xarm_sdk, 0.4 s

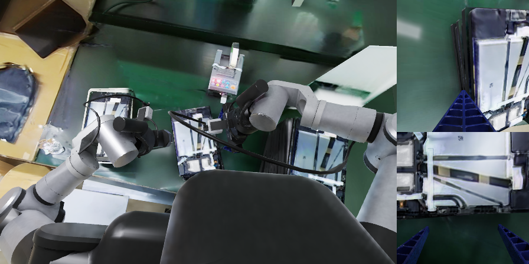R 330 -43 99, -9 40 -91, 97 24 1, 103. L 287 148 96, 23 -33 -92, 17 -91 37, 0. Camera 134 27 895, 24 2 -97, 7 -100 0
right.set_servo_cartesian([329.6, -42.9, 99.0, 179.6, -23.9, 103.9])
right.set_gripper_position(845)
left.set_servo_cartesian([286.7, 147.7, 95.7, 158.1, -9.1, 14.2])
left.set_gripper_position(0)

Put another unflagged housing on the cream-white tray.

right.set_servo_cartesian([327.6, -37.5, 81.3, 179.7, -23.9, 103.8])
right.set_gripper_position(846)
left.set_servo_cartesian([287.6, 140.9, 78.2, 158.0, -8.9, 14.2])
